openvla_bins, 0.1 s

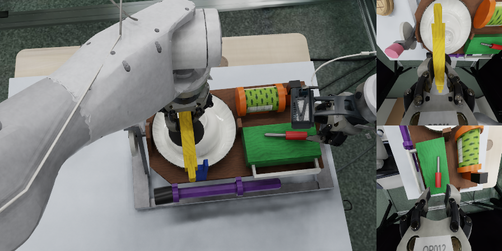R 244 8 868, -43 29 85, 8 -93 36, 35. L -6 -14 801, 1 40 92, 99 -11 3, 24. Camera 1014, 0 -37 -93

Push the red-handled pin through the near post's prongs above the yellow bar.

128 128 128 128 128 128 69 132 127 136 130 128 129 0
